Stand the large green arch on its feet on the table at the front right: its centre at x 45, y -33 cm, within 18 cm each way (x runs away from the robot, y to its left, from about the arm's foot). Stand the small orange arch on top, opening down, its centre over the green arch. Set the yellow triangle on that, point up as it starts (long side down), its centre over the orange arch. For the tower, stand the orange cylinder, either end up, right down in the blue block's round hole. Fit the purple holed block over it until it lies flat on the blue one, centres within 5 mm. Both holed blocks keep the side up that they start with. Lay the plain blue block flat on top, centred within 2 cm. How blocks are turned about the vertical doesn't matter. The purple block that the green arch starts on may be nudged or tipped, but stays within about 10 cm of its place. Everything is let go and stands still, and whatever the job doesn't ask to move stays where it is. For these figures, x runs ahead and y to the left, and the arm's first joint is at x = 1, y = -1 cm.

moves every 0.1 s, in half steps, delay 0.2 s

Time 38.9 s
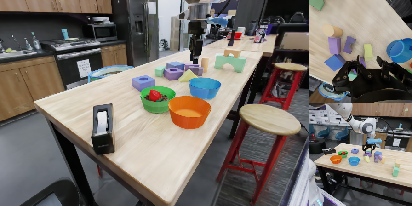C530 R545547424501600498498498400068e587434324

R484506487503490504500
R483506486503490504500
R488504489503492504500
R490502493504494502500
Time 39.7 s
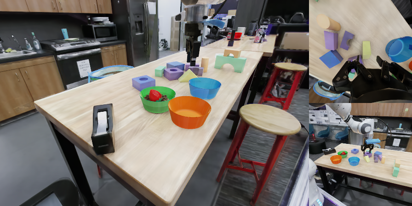C530 R542549422501600498502498400068e586434324

R497500496
hold
hold
hold
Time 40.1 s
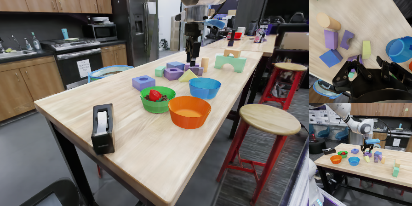C530 R541549422501600500504500400068e586433323

hold
hold
hold
hold
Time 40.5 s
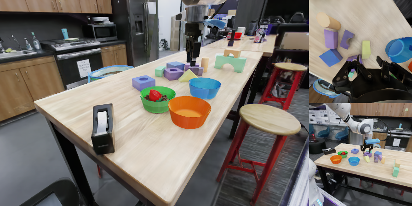C530 R542549421500600500504500400068e587433323

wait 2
R496516503
R497532505
R497544505
R497550505
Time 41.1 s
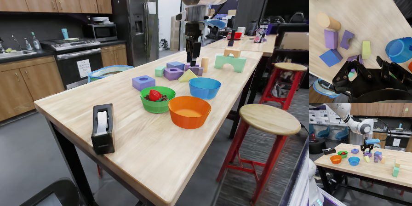C530 R542549421500600500504500400068e587433323

R497548505
R497536505
R497530505
R497526505
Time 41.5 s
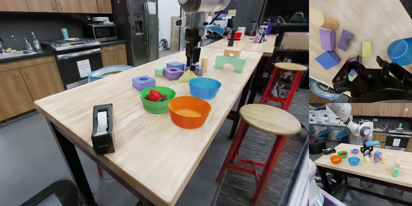C530 R542554421500600500504500400068e586434325

R497526505
R498528504
R498530504
R498526504
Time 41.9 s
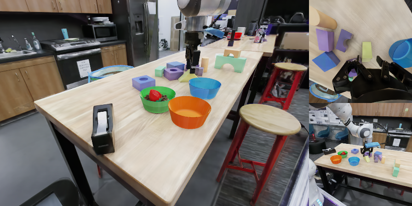C530 R542557421500600500504500400068e585435326

R497520505
R497514505
R494510506
R495508504
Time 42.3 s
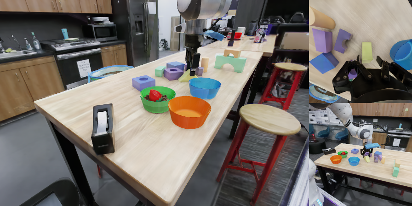C530 R542559421500600500504500400068e584435327

R497508505
R497508505
R497506505
R497504505
R497500505
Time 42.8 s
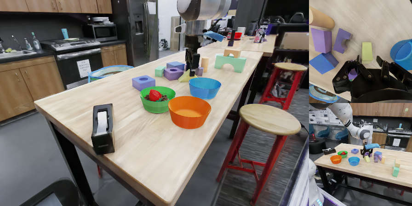C530 R542560421500600500504500400068e584436327

R497498505
R497498505
R498498504
hold
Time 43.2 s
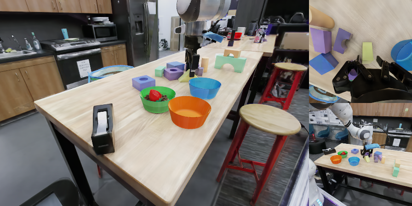C530 R542561421500600500504500400068e584436327

hold
hold
hold
R501498498500498500460
R501498498500498500460
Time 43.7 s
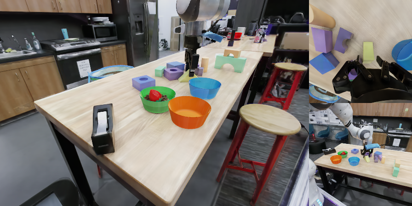C530 R541561422500600500504500400068e584436328

R501498498500498500460
R501498498500500500460
R501498498500500500460
R501498498500500500463
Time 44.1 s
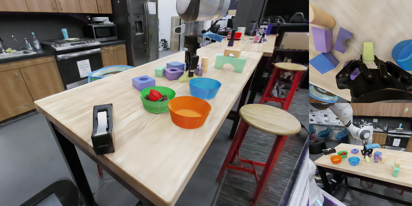C530 R541561422500600500505500400043e584436328

R503478495500500500465
R505460491500500500465
R505440491500500500465
R506424489
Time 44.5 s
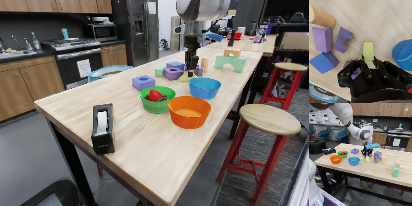C530 R541560422500600500505500400036e584436327

R515412494499502497490
R525406500499504497490
R548416517500514496490
R570430531500522496490
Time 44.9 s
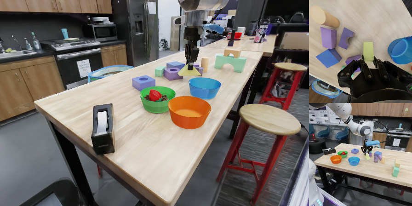C530 R540551422498600499505500400036e586434325

R584442541500528496490
R568464530501522494490
R565472531501524494490
R566476534500526496490
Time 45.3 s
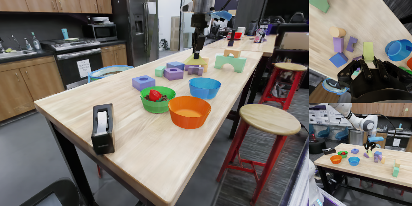C530 R548541427497600500497500400036e590432322

R576474541498528495490
R561478533498524495490
R563480539498524495490
R563482543498528495490
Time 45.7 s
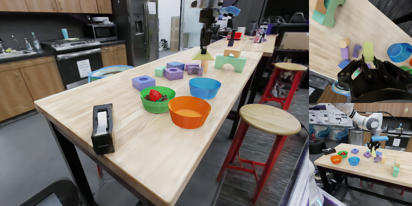C530 R558537432498600500487500401036e591432323

R570482552498530495490
R557486542499526497490
R559486546499526497490
R561484547499528497490
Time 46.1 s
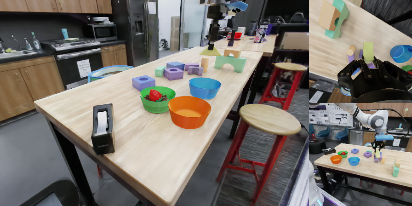C530 R568533438498600501476500403036e593433325

R570482552496532498490
R554486543496526498490
R557486545496526498490
R560486549497528496490
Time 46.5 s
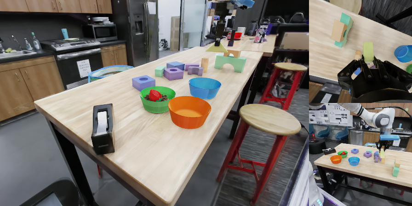C530 R577530444498600501465500406036e594434328

R568482555497532496490
R555486546499526497490
R558486548499528497490
R562484550497530496490
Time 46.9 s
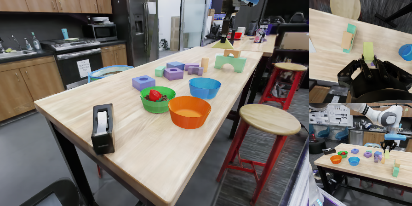C530 R586527450498600501455500411036e594436332

R570480556496532498490
R557486547496526498490
R556494548497526496490
R552504547497526496490
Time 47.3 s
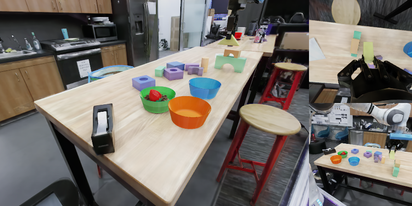C530 R596524456498600501445500417036e595439337

R550508546497526496490
R548508542497524496490
R533516532497518496490
R518522521499512497490
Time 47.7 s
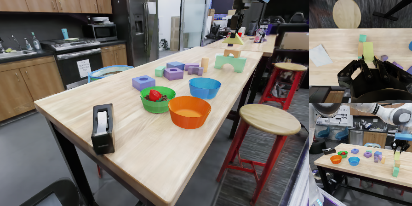C530 R603524462498600501437499423036e596442342

R507526513499508497490
R502524508499508497490
R504522509500508496490
R504520509502508496490
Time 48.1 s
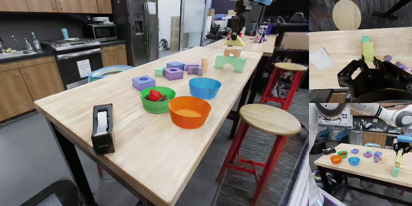C530 R606527464498600499434498425036e597445345

R503522511502506496490
R503520511504506497490
R503516511504506497490
R502512508504506497490
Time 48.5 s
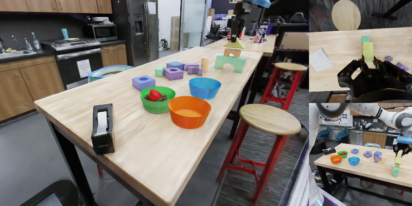C530 R606530464498600498434498425036e596446346

R503508506504506497490
R503506506504506497490
R503506506504506497490
R503506506504506497490
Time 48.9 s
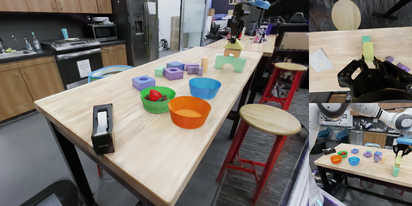C530 R606531464498600498434498425036e596446347

R503506504504506497490
R502504501
hold
hold
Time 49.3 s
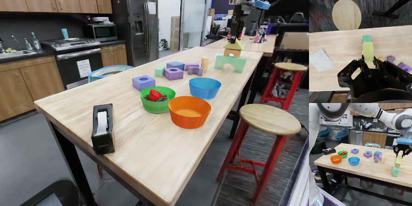C530 R607531465499600500432499426036e596446347

R500498496
R500498496
R502496496
R502496496
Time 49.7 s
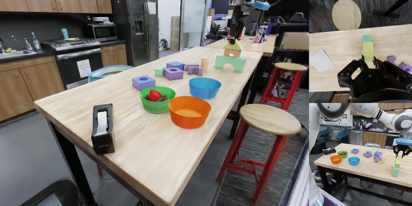C530 R606532465499600501432500427036e596446347

R502496496
R502496496
R502496496498500499532
R500496496498500499532
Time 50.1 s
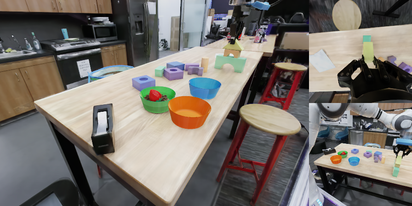C530 R606532465499600501432500427036e596446347

R500498496498500499532
R500498496498500499525
R500498496498500499517
R500500496498500499508
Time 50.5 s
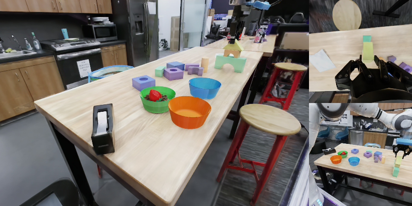C530 R607532465500600501432500427056e596446347

hold
hold
hold
hold
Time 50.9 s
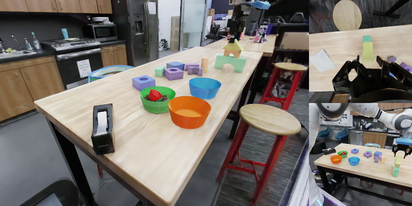C530 R607532465500600501432501427068e596446347

hold
hold
hold
R499472502
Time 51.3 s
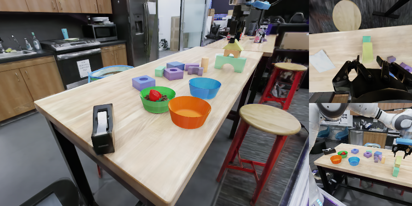C530 R607532465500600500432500427068e596446346

R497444501
R473418499500506500500
R451404498502512501500
R429442496502520501500
R416484495500526500500
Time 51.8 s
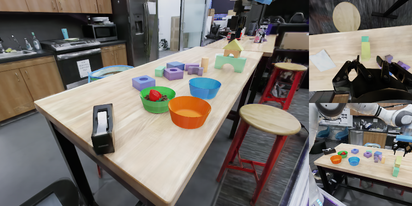C530 R605525463500600499430499428068e596444345

R413524493499530497500
R440534497499522497500
R443544496501520498500
R443548501503522499500
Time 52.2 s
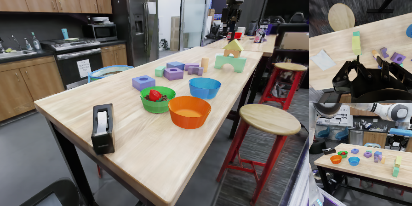C530 R593520461499600499422499438068e593442342

R434554500504526500500
R443544503504520500500
R439548503504522500500
R443550505504522500500
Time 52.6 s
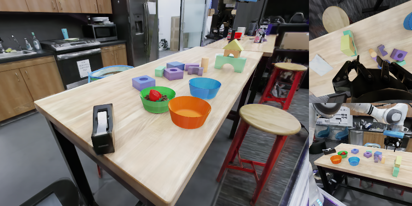C530 R583526459500600498415499447068e590443341

R444552506504522500500
R448550508504520500500
R461542513504516500500
R475540516504510500500
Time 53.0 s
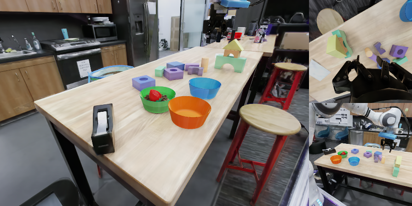C530 R575531456500600498410499457068e587443340

R485538519504506500500
R489538519506502501500
R491536520
R489536519
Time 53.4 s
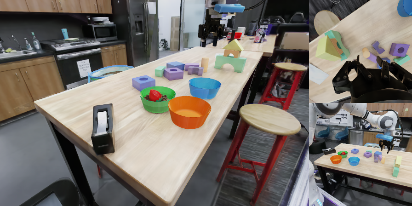C530 R571536456501600498408500461068e586443341

R489534519
R488532518
R488532518
R489526519
